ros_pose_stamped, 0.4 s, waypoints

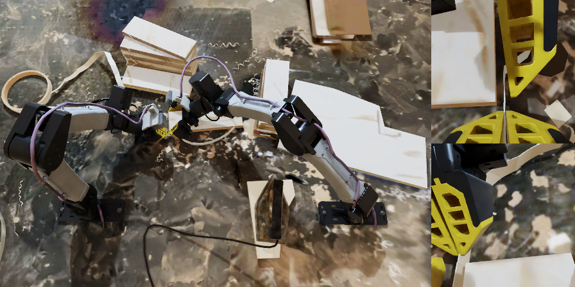R 298 168 28, -20 85 -48, 96 9 -25, 94. L 253 195 24, 2 -76 -64, -99 -8 6, 1. Camera -179 6 962, 39 1 -92, 1 -100 -1
right_pose: {position: {x: 0.2984, y: 0.1679, z: 0.0276}, orientation: {x: -0.627, y: -0.591, z: -0.253, w: 0.441}}
right_gripper: {position: 0.0942}
left_pose: {position: {x: 0.2533, y: 0.1954, z: 0.0244}, orientation: {x: 0.677, y: -0.603, z: 0.290, w: 0.306}}
left_gripper: {position: 0.0010}

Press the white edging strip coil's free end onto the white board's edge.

right_pose: {position: {x: 0.2971, y: 0.1685, z: 0.0256}, orientation: {x: -0.604, y: -0.615, z: -0.291, w: 0.415}}
right_gripper: {position: 0.0944}
left_pose: {position: {x: 0.2532, y: 0.1954, z: 0.0244}, orientation: {x: 0.677, y: -0.603, z: 0.291, w: 0.306}}
left_gripper: {position: 0.0000}
